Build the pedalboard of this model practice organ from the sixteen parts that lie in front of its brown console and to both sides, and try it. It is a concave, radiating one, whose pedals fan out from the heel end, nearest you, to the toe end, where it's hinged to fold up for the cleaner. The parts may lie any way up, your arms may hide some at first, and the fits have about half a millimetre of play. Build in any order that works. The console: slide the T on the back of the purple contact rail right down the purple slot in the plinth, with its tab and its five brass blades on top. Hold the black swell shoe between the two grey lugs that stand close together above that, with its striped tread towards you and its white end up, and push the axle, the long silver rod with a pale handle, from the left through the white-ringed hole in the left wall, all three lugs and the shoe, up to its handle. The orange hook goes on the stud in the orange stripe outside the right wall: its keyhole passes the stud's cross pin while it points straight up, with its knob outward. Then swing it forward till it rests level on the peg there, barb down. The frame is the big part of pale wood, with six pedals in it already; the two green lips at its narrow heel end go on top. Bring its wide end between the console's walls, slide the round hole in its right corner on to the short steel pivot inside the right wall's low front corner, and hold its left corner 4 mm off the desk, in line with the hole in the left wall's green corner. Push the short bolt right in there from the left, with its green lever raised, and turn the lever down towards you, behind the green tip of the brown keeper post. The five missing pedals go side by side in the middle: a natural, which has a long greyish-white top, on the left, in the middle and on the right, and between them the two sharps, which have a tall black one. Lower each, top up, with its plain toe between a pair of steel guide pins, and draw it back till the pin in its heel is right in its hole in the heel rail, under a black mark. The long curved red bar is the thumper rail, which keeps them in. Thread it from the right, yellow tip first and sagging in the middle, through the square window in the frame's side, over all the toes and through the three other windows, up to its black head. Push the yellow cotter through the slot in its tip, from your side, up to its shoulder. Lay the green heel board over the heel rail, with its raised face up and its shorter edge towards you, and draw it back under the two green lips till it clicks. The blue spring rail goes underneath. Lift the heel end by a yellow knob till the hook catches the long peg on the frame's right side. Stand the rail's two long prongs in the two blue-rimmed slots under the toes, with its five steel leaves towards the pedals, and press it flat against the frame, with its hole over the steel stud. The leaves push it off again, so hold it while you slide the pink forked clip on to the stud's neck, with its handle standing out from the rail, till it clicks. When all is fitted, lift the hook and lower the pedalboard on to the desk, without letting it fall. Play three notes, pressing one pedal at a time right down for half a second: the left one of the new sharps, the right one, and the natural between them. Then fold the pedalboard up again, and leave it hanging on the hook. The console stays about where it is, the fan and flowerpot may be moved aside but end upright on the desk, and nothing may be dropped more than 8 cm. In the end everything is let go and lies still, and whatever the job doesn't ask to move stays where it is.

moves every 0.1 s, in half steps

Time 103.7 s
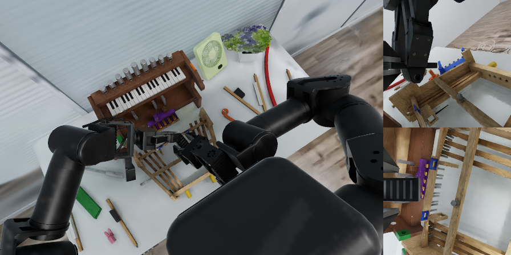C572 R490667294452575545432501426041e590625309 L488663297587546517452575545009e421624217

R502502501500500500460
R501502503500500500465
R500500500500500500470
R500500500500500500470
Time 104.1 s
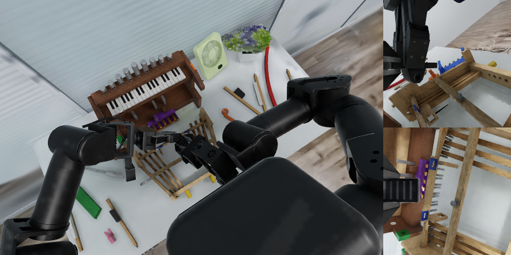C572 R490667294452575545432501426031e590625309 L487663297587546517452575545009e421624217

R500500500500500500470
L500498500500500500514
L500498500500500500514
L500500500500500500511
hold
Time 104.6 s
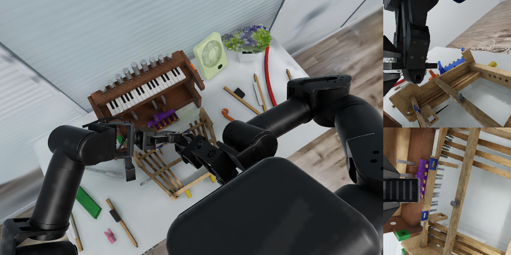C572 R490667294452575545432501426031e590625309 L488663297587546517452575545021e421624217

hold
hold
L480486503500500500513
L460472502500500500513
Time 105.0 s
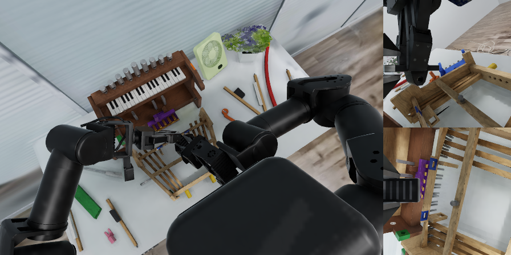C572 R490667294452575545432501426031e590625309 L486661297588545516453576546028e420622217

R489502528502508501490 L444468505501498503509
R477502553502518504490 L444470505
R471500567502522504490 L446468506
R471500567502520504490 L446468506e475456500
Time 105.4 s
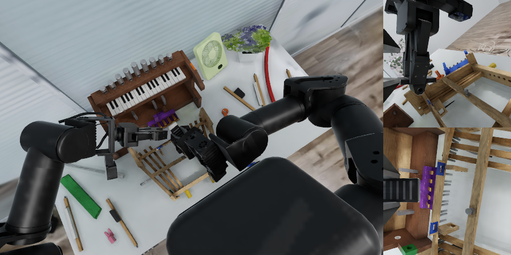C572 R486668304456574551424500434031e587626309 L476654298588545516453575546034e416616217

R469502567504518505490 L466480483504510514500e472454496
R470504566504518505490 L483492458506522526500
R470506566503516502490 L491496447506526529500
R468508565503516502490 L486500448509526528500
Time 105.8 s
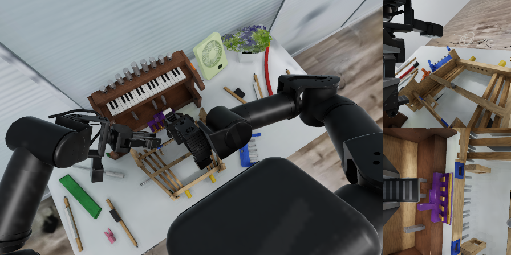C572 R480670317461572558417501444031e582626310 L472652290581559506449565556034e411608215

R467512562502512504490 L476506449509526528500
R466518559501506503490 L468510452506526529500
R468524560 L459514454506526529500e479450481
R467526557 L457516455509526528500e479452476
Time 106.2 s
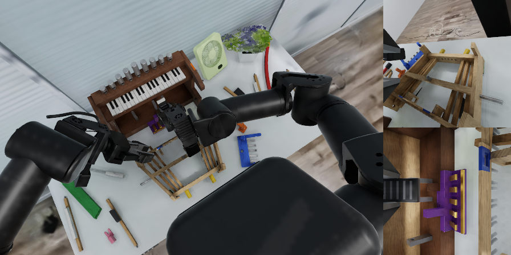C572 R473675328463571559415499447031e576626310 L465655280567574496449550570034e407600211

R468528556 L449520457508526530500
R468528556 L448524459507526527500
R483514534 L446526462506526526500
R496502511 L441528462506524526500
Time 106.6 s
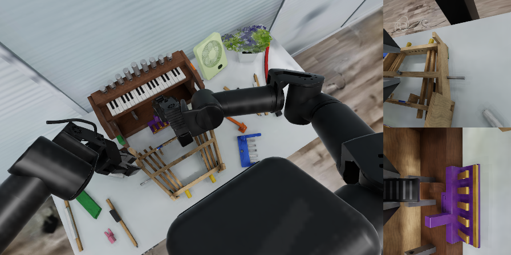C572 R468679337463571560415500448031e572625311 L454660272549586489455536582034e404594206

L442528465507524525500
L443530467507522525500
L442532469507522525500
L442532472505522524500
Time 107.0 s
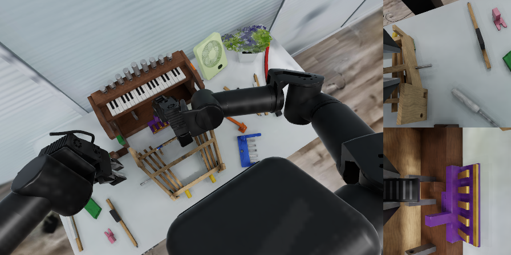C572 R468679337463571560415500448031e572625311 L441666266530594487465523591034e403590200

L441532474504522525500
L442534476506524526500
L441536478507524525500e496470484
L441536478507524525500e495466488
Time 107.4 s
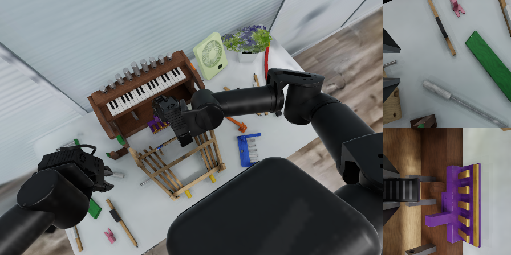C572 R468679337463571560415500448031e572625311 L429674262510599489479513597034e402587196

L436530487506524529500
L441532490507524527500
L450534490507526525500
L452524496506524526500
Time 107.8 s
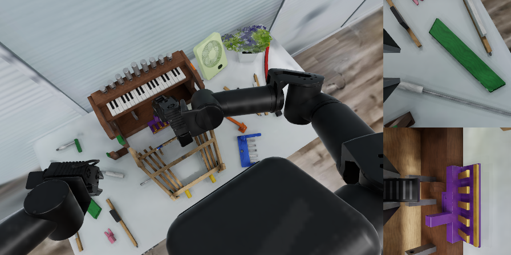C572 R468679337463571560415500448031e572625311 L418682260490599495495505600034e402579198

L465510501504516521500
L474510501503514518500
L475514507504516516500
L480514503503514515500
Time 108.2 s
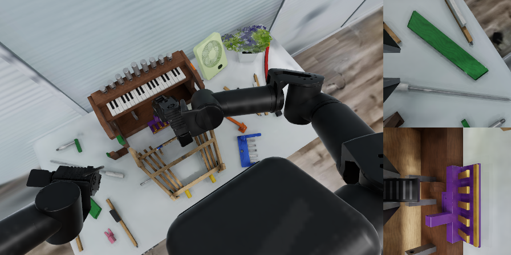C572 R468679337463571560415500448031e572625311 L413684261477597500506502600034e404572206

L482508503502510513500e513474542
L489508503503510511500e514476540
L487506506502512513500
L491508504500512512500
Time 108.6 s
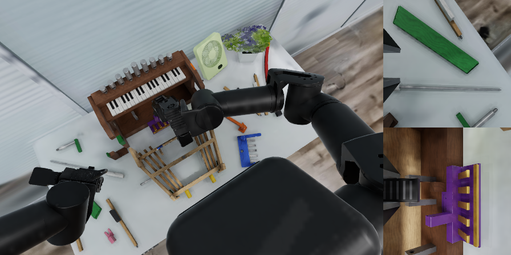C572 R468679337463571560415500448031e572625311 L411686262469595504514501599034e406568214

L490510506503510511500
L493512501503510511500e521484549
L496508500501508507500e523478548
hold
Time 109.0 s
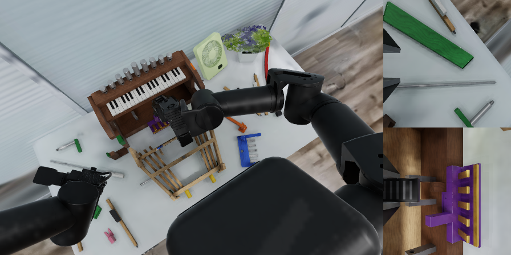C572 R468679337463571560415500448031e572625311 L410688262465593507519500598034e409566220

L496498502
hold
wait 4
R499502502495494509490
R500504504490486517490
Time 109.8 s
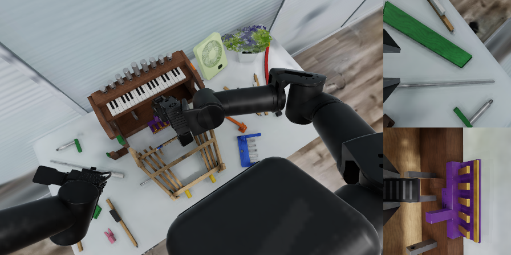C572 R467679336457571556417494444031e573625311 L409688262464593507520500598034e409565221

R506508510492490514490
R505508512496496507490
R503506506
R509502508
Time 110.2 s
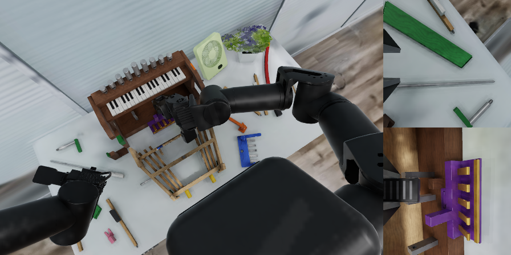C572 R468680338452570553420489441031e577625312 L409688262464593507520500598034e409565221

R503506506502504497490
R499508506503506495490
R499508506
R501502503
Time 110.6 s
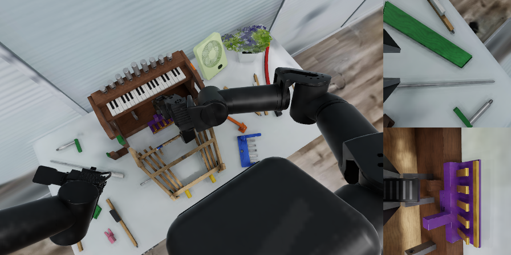C572 R468681339454570554418491443031e575625311 L409688262464593507520500598034e409565221

hold
hold
R498504503505506491490
R494508503509512484490
R494506503506506490490
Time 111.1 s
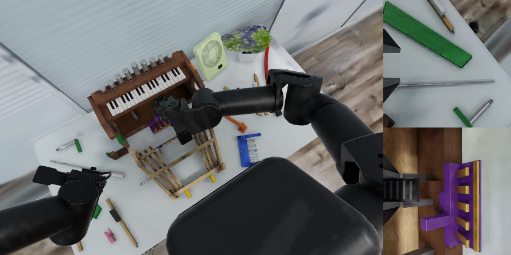C572 R467682339461571559415498447031e571626311 L409688262464593507520500598034e409565221

R495508504
R496510507501502498490
R496512507
R496512507
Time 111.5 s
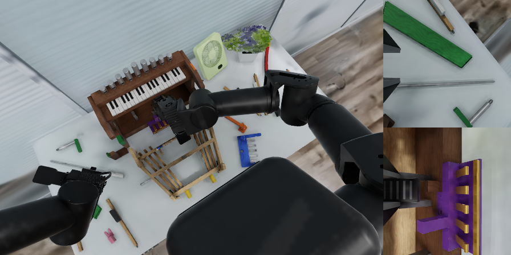C572 R466684340463571560415500447031e569626310 L409688262464593507520500598034e409565221

R498506503
hold
hold
hold
R500500500500500500508 L523506513
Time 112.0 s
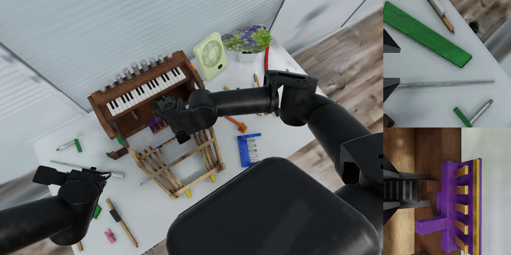C572 R466685340463571560415500447031e569626310 L410688263464593507519500598034e410566222

L542512524
L536512518e524502546
L530514512e529496551
L528510520
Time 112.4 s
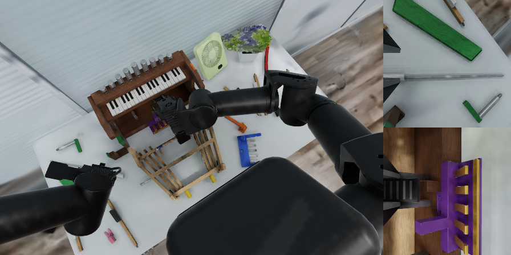C572 R466685340463571560415500447031e569626310 L416690267464593507519500598034e414567230

L532510521
L523510508e520502530
L516512504e521500528
L510510510
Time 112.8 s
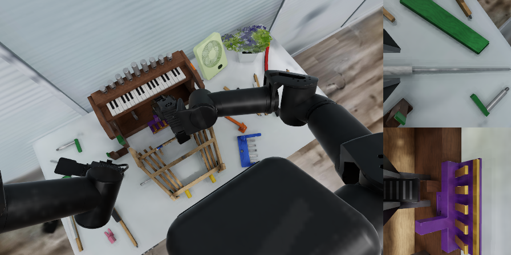C572 R466685340463571560415500447031e569626310 L420692269464593507519500598034e418568236

L511512509
L513512505
L511512504
L511512504
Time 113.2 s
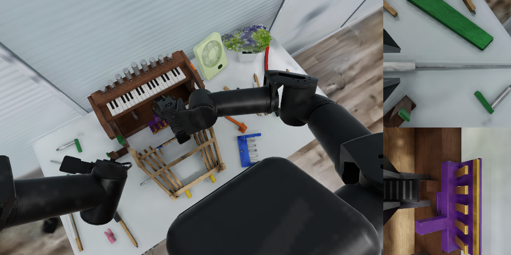C572 R466685340463571560415500447031e569626310 L422694270464593507520500598034e419570237

L511510504
L510508503
L505506503
L503504499
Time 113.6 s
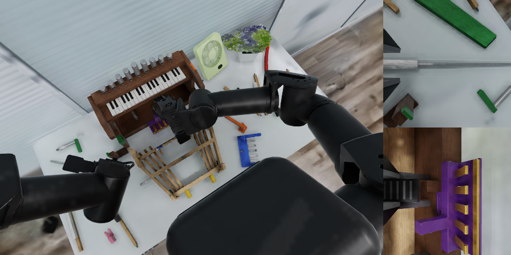C572 R466685340463571560415500447031e569626310 L423695271464593507520500598034e419572239

hold
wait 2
L498522499
L494538499
L495532497
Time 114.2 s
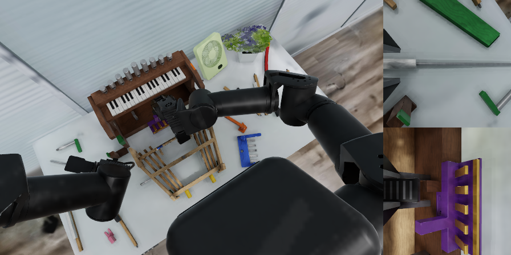C572 R466685340463571560415500447031e569626310 L422699271464593507519500598034e419575239

L497526498
L497526501
L497526498500500500500
L497518498
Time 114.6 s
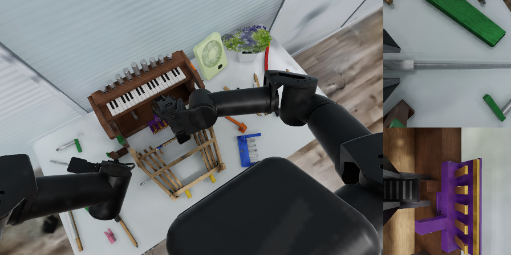C572 R466685340463571560415500447031e569626310 L421704271464593507519500598034e420579240

L498514499e508508509
L497514501e510508510
L497514501
L498514499
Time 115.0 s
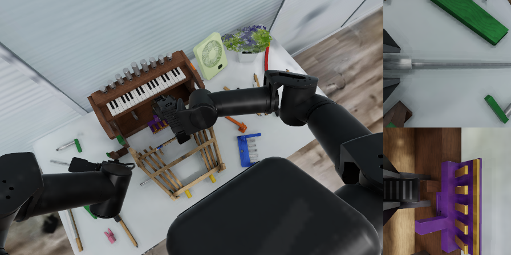C572 R466685340463571560415500447031e569626310 L420706272464593507519500598034e421580241

L499514497
L499510497
L498506499
hold
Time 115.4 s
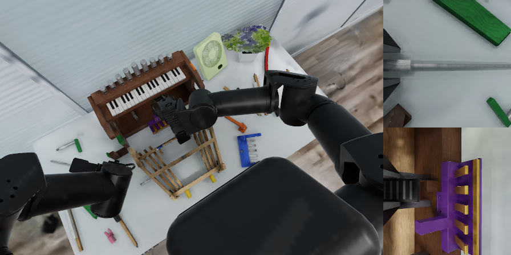C572 R466685340463571560415500447031e569626310 L420708271464593507519500598034e421581241

hold
hold
hold
L500500500500500500466
L500500500500500500466
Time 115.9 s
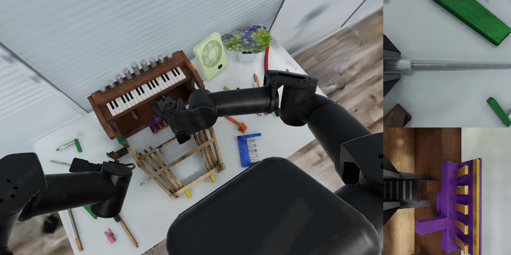C572 R466685340463571560415500447031e569626310 L420708271464593507519500598019e421581241

L500500500500500500478
L500500500500500500485
L500500500500500500485
L500500500500500500485
L500474500
L500450500
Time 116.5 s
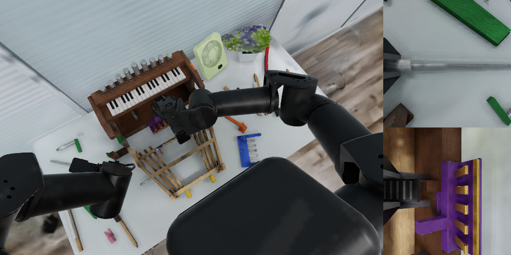C572 R466685340463571560415500447031e569626310 L421705271464593507520500598016e420579240

L496428502510484499490
L494420503516470496490
L496422507520468493490
L492422509521466491490
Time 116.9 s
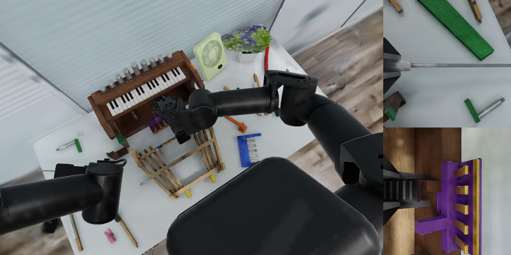C572 R466685340463571560415500447031e569626310 L420690271466593509500490599016e415571232

L493426505519466490490
L489426507521466491490e475470442
L487430506519466490490e477474443
L483430509518468492490
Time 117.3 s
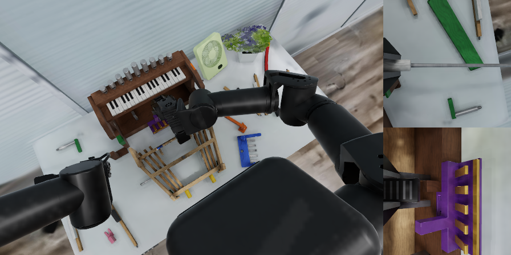C572 R466685340463571560415500447031e569626310 L417677271469594513474478594016e409566220

L482434508519466490490
L482436508519466490490
L480438507519466490490
L480442507518466489490
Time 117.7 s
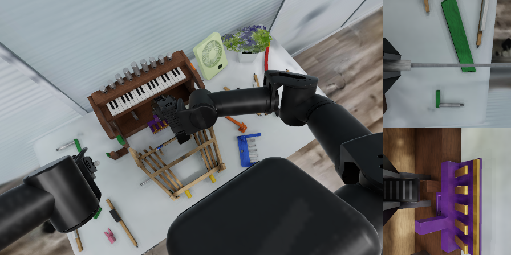C572 R466685340463571560415500447031e569626310 L414665271472594517450470581016e405566208

L475444507518466489490
L473446507518466489490
L472450505517466487490
L471454506517466487490e497490461
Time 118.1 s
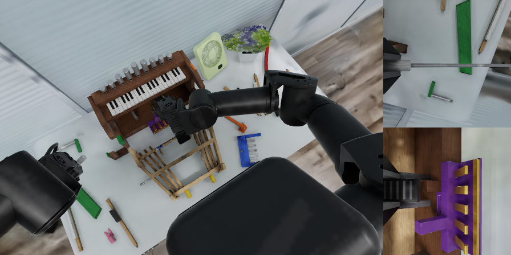C572 R466685340463571560415500447031e569626310 L410655272476595522429468563016e403567199

L468456505516464488490e500488468
L464454507516466488490
L464458507516466488490
L465462505514464487490
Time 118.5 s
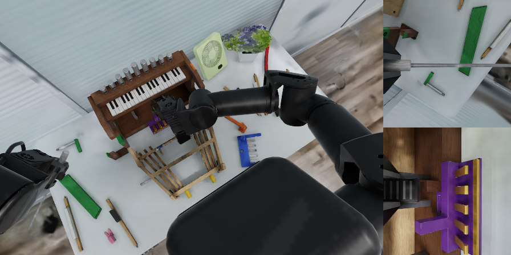C572 R466685340463571560415500447031e569626310 L403647273479594526413470540016e403566193

L466466504514466487490
L464468503514466487490
L466472504513466485490
L464474507513466485490
